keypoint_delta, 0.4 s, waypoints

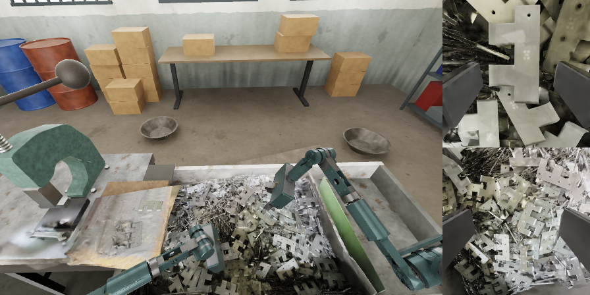R 186 684 451, -32 94 10, 33 1 94, 77. L -12 879 307, 28 96 9, 22 3 -98, 66. Base. Camera 957, -1 66 75, 100 2 0

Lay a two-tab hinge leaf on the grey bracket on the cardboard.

R500500500498500496501500505 L499510500492499540510501462 B500500500
